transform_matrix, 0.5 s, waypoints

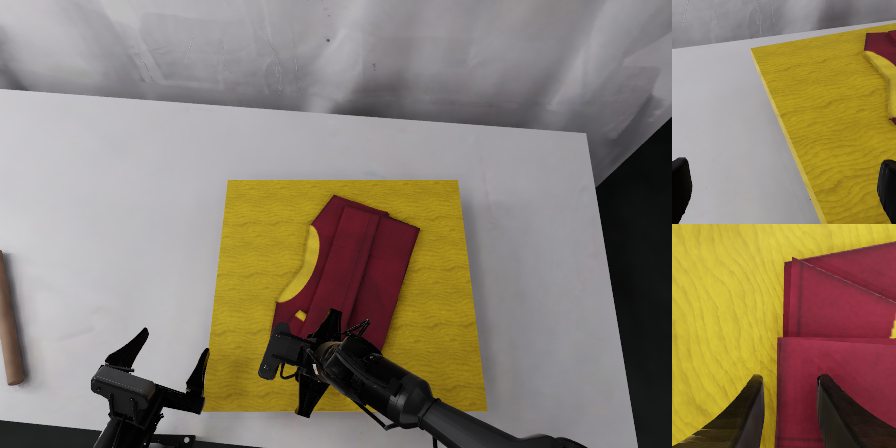R 185 53 110, 14 32 -94, 97 -22 7, 26. L 176 263 166, 93 -16 -33, -19 -98 -7, 98. Camera 81 -5 899, 41 4 -91, 9 -100 0
right matrix: 0.185 0.973 0.141 0.185 0.921 -0.221 0.321 0.053 0.343 0.070 -0.937 0.110; gripper: 0.026
left matrix: 0.314 -0.193 0.930 0.176 -0.134 -0.978 -0.158 0.263 0.940 -0.075 -0.333 0.166; gripper: 0.098

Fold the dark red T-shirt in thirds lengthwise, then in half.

right matrix: 0.190 0.971 0.147 0.187 0.919 -0.229 0.321 0.053 0.346 0.074 -0.935 0.108; gripper: 0.025
